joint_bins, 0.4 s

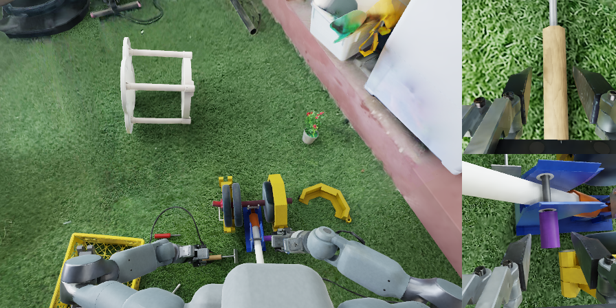R joints -47 31 -31 120 -7 -32 -36, 285 -94 206, 19 42 -89, 96 9 25, 39. L joints 35 -35 63 -81 -20 -7 18, 230 166 16, 5 -60 -80, -100 -10 0, 37. Camera 63 58 1472, 43 2 -90, 3 -100 -1

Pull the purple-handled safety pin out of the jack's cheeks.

123 120 132 118 138 160 135 112 124 146 127 111 127 128 132 93
